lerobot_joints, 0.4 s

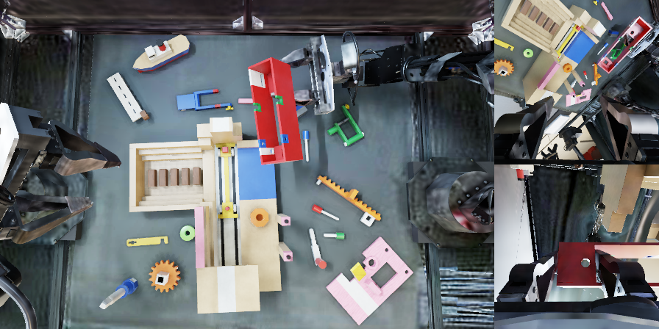R joints -54 30 33 119 86 -162, 238 -61 143, -15 98 14, -99 -14 -8, 46. L joints 3 -30 10 -1 78 51, 17 173 368, 1 -53 -85, 66 -64 40, 61. Camera 0 1 699, 12 0 -99, 1 -100 0
{"right_j1.pos": -54.0, "right_j2.pos": 30.0, "right_j3.pos": 33.2, "right_j4.pos": 118.9, "right_j5.pos": 85.5, "right_j6.pos": -161.6, "right_grip.pos": 75, "left_j1.pos": 3.0, "left_j2.pos": -29.9, "left_j3.pos": 9.6, "left_j4.pos": -0.9, "left_j5.pos": 78.0, "left_j6.pos": 50.7, "left_grip.pos": 99}

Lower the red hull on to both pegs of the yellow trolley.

{"right_j1.pos": -54.0, "right_j2.pos": 30.0, "right_j3.pos": 33.2, "right_j4.pos": 118.9, "right_j5.pos": 85.5, "right_j6.pos": -161.6, "right_grip.pos": 1, "left_j1.pos": 5.2, "left_j2.pos": -25.8, "left_j3.pos": 10.0, "left_j4.pos": -0.9, "left_j5.pos": 72.5, "left_j6.pos": 33.2, "left_grip.pos": 100}
